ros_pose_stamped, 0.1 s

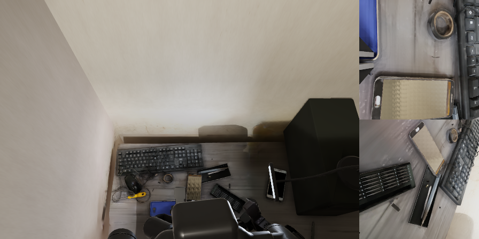R 182 -198 57, 61 43 -67, 57 -82 0, 107. L 212 50 21, 46 -3 -89, -7 -100 0, 9. Camera 8 44 1336, 44 -2 -90, -7 -100 -2
right_pose: {position: {x: 0.1816, y: -0.1976, z: 0.0571}, orientation: {x: -0.871, y: -0.275, z: -0.388, w: 0.122}}
right_gripper: {position: 0.1066}
left_pose: {position: {x: 0.2121, y: 0.0503, z: 0.0206}, orientation: {x: 0.971, y: -0.033, z: 0.235, w: 0.007}}
left_gripper: {position: 0.0086}

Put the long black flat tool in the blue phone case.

right_pose: {position: {x: 0.1816, y: -0.1977, z: 0.0568}, orientation: {x: -0.871, y: -0.275, z: -0.388, w: 0.122}}
left_pose: {position: {x: 0.2121, y: 0.0504, z: 0.0268}, orientation: {x: 0.971, y: -0.034, z: 0.235, w: 0.007}}
left_gripper: {position: 0.0255}
